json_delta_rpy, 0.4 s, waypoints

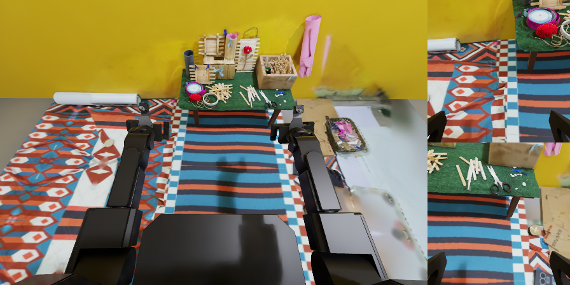R 603 -264 173, 84 -8 -54, -1 -99 12, 99. L 607 267 171, 83 9 -54, 3 -99 -12, 99. Base. Camera 220 23 692, 50 0 -86, 1 -100 0

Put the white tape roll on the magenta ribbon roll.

{"left": {"position": {"x": 0.0, "y": 0.0, "z": -0.1}}, "base": {"forward": 19.2, "left": 0.0, "turn_left": -0.1}}
